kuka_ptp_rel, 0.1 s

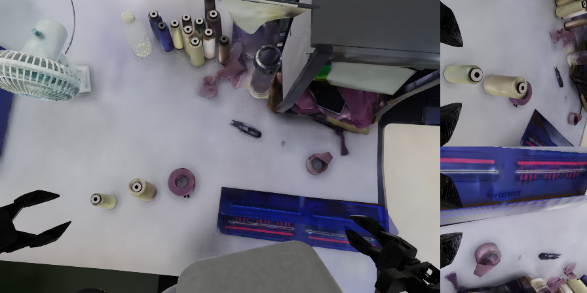R joints 57 -19 -39 -127 17 -28 56, 220 -314 102, 55 48 -68, 83 -18 53, 29. L joints 53 26 62 -121 18 10 -87, 195 430 182, 44 -63 -64, -82 -57 0, 69. Camera 182 38 980, 25 2 -97, 8 -100 0

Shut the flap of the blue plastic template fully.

R: PTP_REL {A1 1.04, A2 -0.08, A3 0.43, A4 2.02, A5 1.32, A6 -3.01, A7 -4.30}
R: GRIP(27.9)
L: GRIP(70.1)
